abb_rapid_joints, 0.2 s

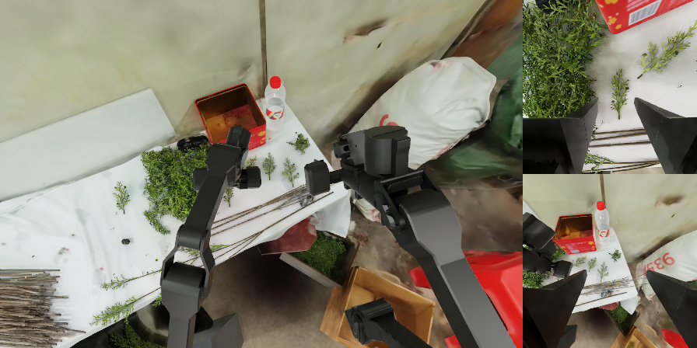R joints 0 71 73 -44 1 0, 354 -235 276, 74 -3 -67, -3 -100 1, 86. L joints -29 140 127 -71 -13 -18, 458 21 59, 21 15 -97, -16 -97 -18, 52. Camera 149 -3 769, 40 -11 -91, -28 -96 0
T_ROB_R: MoveAbsJ [-0.4,71.4,73.2,-44.3,1.1,0.4], vmax, fine, tool0;
T_ROB_R: g_MoveTo 86.0;
T_ROB_L: MoveAbsJ [-28.7,140.1,127.4,-70.7,-13.2,-18.0], vmax, fine, tool0;
T_ROB_L: g_MoveTo 51.8;

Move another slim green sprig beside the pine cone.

T_ROB_L: MoveAbsJ [-28.6,142.4,128.5,-70.8,-13.0,-17.8], vmax, fine, tool0;
T_ROB_L: g_MoveTo 51.9;
